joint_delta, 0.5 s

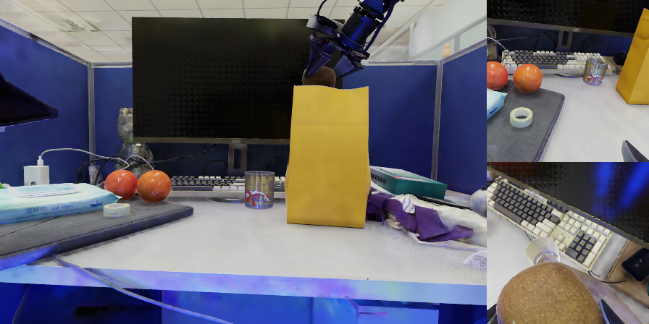R joints 6 114 125 -51 -22 -16, 533 -190 314, 65 43 -62, 53 -85 -2, 62. L joints -12 1 2 -1 10 -8, 232 228 185, 93 -37 -5, -36 -92 16, 89. Camera -56 -20 158, 100 0 -6, 0 -100 1

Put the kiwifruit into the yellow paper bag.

R499497504513496503493
